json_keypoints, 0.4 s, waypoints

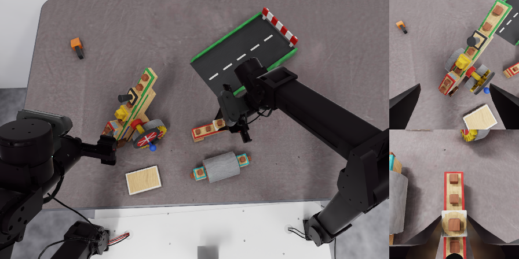R 305 -53 72, -13 54 -83, 97 24 1, 31. L 240 246 259, 67 -16 -72, -23 -97 0, 91. Camera 76 32 765, 30 -1 -95, -5 -100 0
{"right": {"points": [319.9, -118.2, 171.9, 280.2, -59.5, 71.8, 329.5, -47.3, 72.2]}, "left": {"points": [159.7, 264.6, 346.3, 227.5, 192.0, 259.2, 253.0, 299.6, 259.6]}}

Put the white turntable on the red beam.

{"right": {"points": [320.1, -117.2, 169.2, 295.0, -55.1, 69.1, 314.4, -50.3, 69.2]}, "left": {"points": [160.0, 264.6, 346.6, 228.1, 191.5, 259.8, 253.1, 300.3, 259.6]}}
